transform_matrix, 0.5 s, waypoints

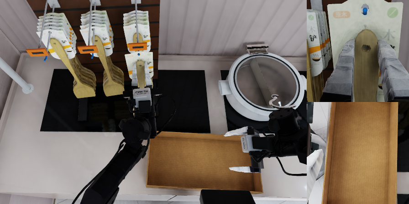R 241 -73 328, 4 74 -67, 100 1 7, 100. L 431 210 494, 91 12 39, 13 -99 0, 25. Camera 72 161 1042, 42 2 -91, 3 -100 0
right matrix: -0.059 0.998 0.037 0.241 0.669 0.012 0.743 -0.073 0.741 0.069 -0.668 0.328; gripper: 0.100
left matrix: -0.385 0.132 0.913 0.431 -0.054 -0.991 0.121 0.210 0.921 -0.003 0.389 0.494; gripper: 0.025

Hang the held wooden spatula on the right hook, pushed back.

right matrix: -0.059 0.998 0.038 0.241 0.669 0.011 0.744 -0.073 0.741 0.069 -0.668 0.328; gripper: 0.101
left matrix: -0.384 0.132 0.914 0.439 -0.049 -0.991 0.122 0.211 0.922 0.002 0.387 0.490; gripper: 0.000
